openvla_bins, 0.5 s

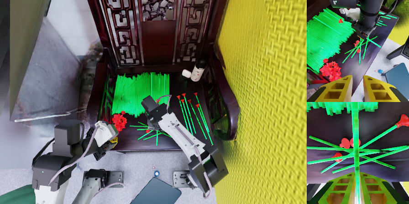R 21 124 822, -2 33 94, 100 4 1, 4. L -155 137 620, 59 -11 80, 58 75 -33, 13. Camera 906, -2 -36 -93

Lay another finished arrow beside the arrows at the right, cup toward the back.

179 106 145 129 123 111 0 128 128 128 128 128 128 34
